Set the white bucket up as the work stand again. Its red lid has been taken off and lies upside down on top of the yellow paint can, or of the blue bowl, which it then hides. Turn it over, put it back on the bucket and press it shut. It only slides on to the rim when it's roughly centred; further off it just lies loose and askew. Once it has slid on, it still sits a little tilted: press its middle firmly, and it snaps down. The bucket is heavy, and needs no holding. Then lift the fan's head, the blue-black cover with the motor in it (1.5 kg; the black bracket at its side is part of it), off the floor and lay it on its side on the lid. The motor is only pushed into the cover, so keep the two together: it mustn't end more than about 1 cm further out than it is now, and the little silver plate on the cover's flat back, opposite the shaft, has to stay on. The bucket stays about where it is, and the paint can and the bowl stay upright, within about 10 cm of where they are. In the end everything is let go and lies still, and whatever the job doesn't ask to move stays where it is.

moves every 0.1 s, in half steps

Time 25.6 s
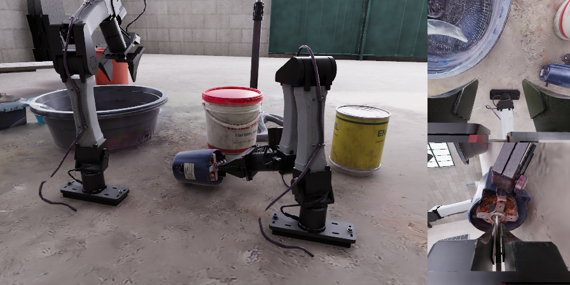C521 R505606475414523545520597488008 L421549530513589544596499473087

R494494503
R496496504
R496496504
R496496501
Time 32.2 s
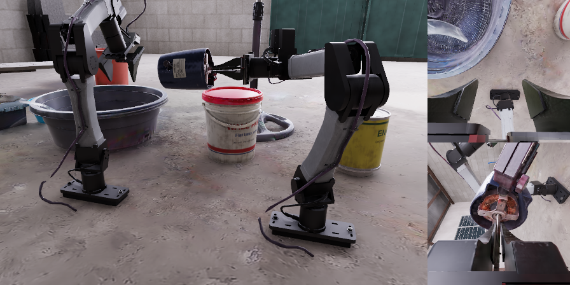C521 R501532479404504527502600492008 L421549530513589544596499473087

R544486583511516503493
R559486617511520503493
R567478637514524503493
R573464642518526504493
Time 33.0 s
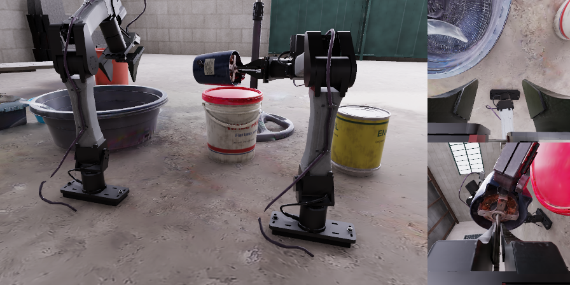C521 R522536517413504549499600491008 L421549530513589544596499473087

R569468624517520503493
R553486594516516501493
R536500566514512500493
R519508532514508500493
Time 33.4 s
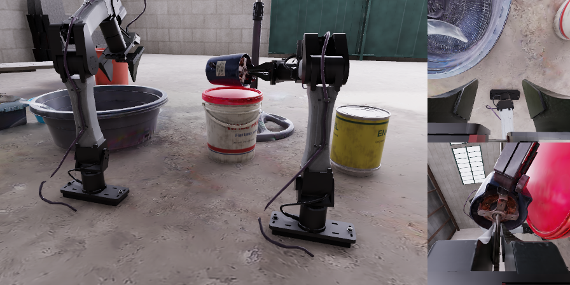C521 R531541531417504556498600490008 L421549530513589544596499473087

R506510517514504500493
R504514510517504500493
R501526507514502500493
R501536510508502500493
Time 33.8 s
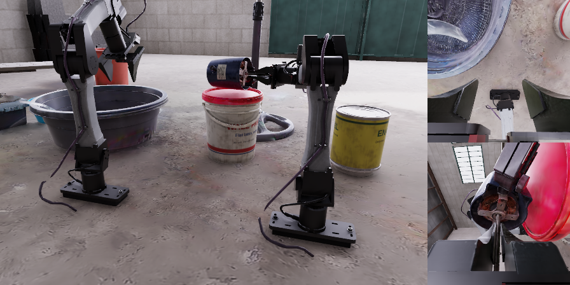C521 R531544531417502556499600495008 L421549530513589544596499473087

R500538511506502500493
R499534513504504501493
R497526514507504501493
R497516514507504501493
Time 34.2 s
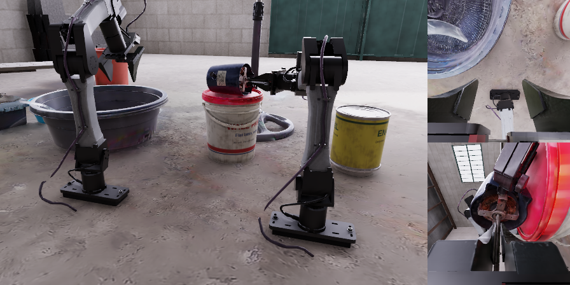C521 R531549531417501556499600496008 L421549530513589544596499473087

R499512516504504501493
R499510513
R499510513
R499510513
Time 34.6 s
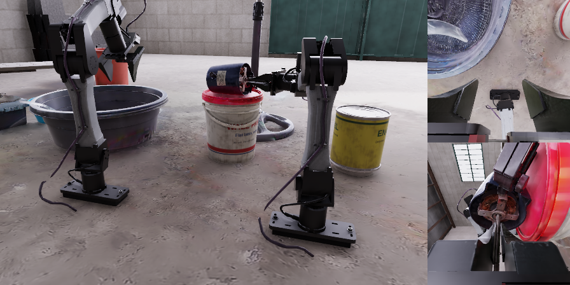C521 R531549532417500556499600498008 L421549530513589544596499473087

R499510513
R497510511
R499508510
R499508507
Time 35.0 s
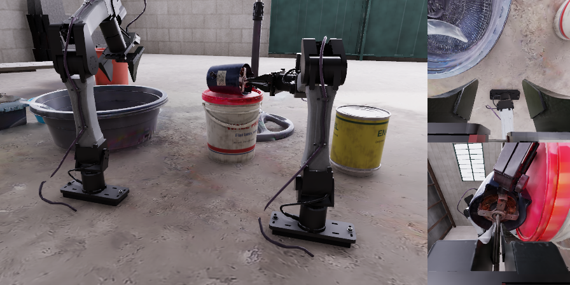C521 R531549532417500555498600498008 L421549530513589544596499473087

R501506507
R501506507
R501506507
R503506506
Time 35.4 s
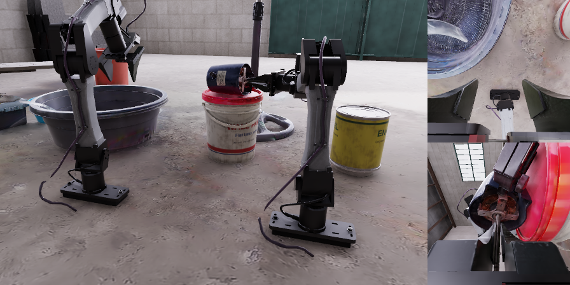C521 R530549532417499556498600498008 L421549530513589544596499473087

R503506506
R503506506
R503506506
R503506506
R503506506
R504506504
R504504504
R504504504499504499523
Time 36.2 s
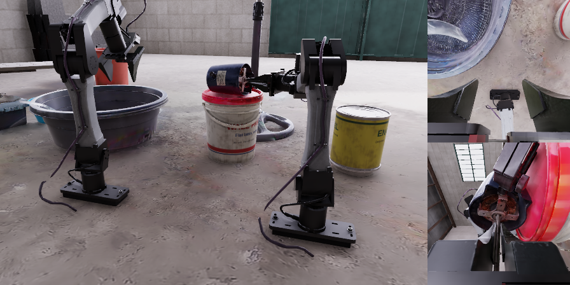C521 R530549532417499556498600499010 L421549530513589544596499473087

R504504504499504499523
R503508503494502500518
R499526496482496502500
R497528494480496500500
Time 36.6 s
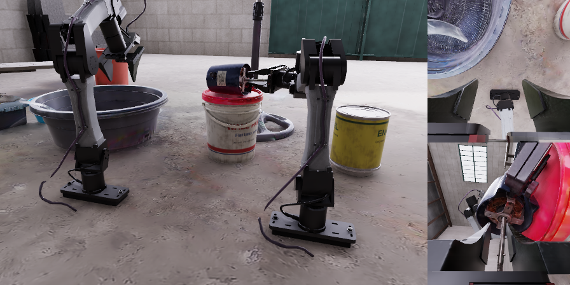C521 R531546534419495559499600507030 L421549530513589544596499473087

R497528494480496500500
R499528493479496502500
R514526483479496502516
R531522472482496502516
R555520450482494502521
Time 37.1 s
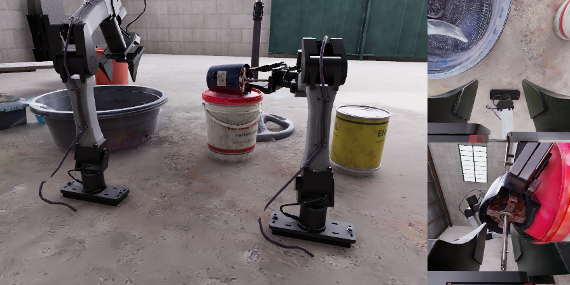C521 R533544532419495559499600507048 L421549530513589544596499473087

R580524433482494502512
R589528424477494503509
R586526422479492504500
R563522430477488506500
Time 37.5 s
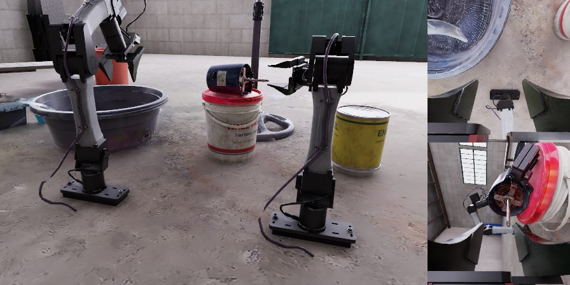C521 R549542523421496562501600508059 L421549530513589544596499473087

R548520440477486506500
R521524459479486507500
R505528472477488509500
R498532482476490510500
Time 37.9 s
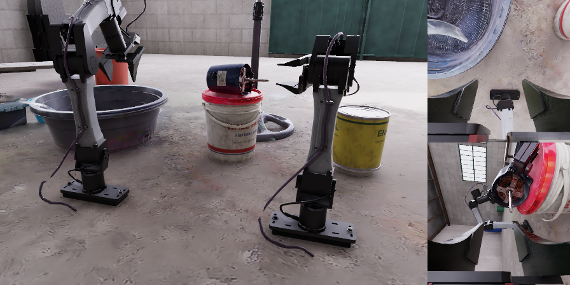C521 R553541519419496559502600508059 L421549530513589544596499473087

R497532486477492509500
R499532487477494509500
R500532489479496507500
R500530492480496509500
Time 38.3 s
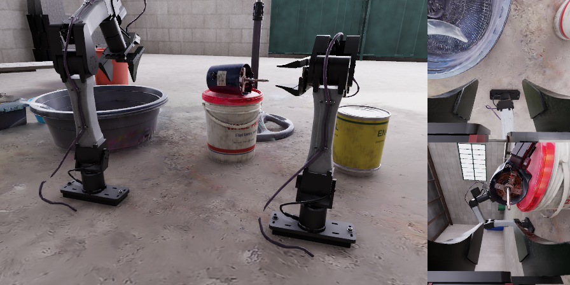C521 R553543517418498558500600504059 L421549530513589544596499473087

R501522496486498506500
R501512499490498504500
R501506501494500503500
R501504501
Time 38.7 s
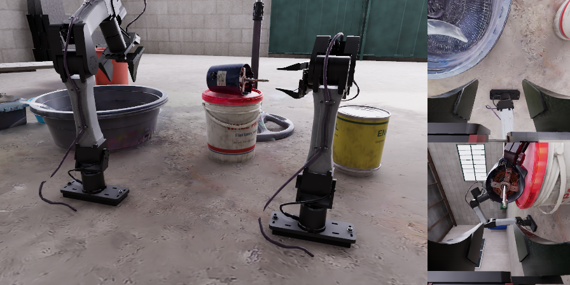C521 R553544517418499557498600499059 L421549530513589544596499473087

hold
hold
hold
hold
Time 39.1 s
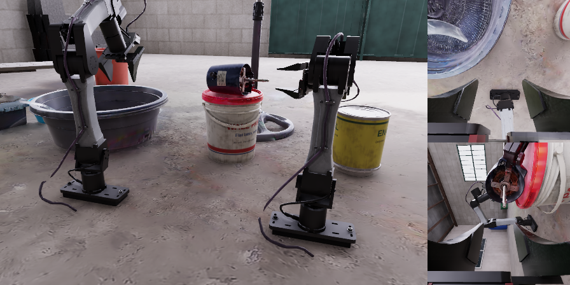C521 R553545516418499557497600498059 L421549530513589544596499473087

hold
hold
hold
hold
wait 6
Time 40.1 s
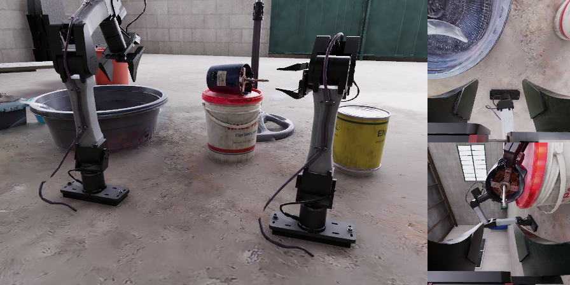C521 R553545516418499557497600498059 L421549530513589544596499473087

done
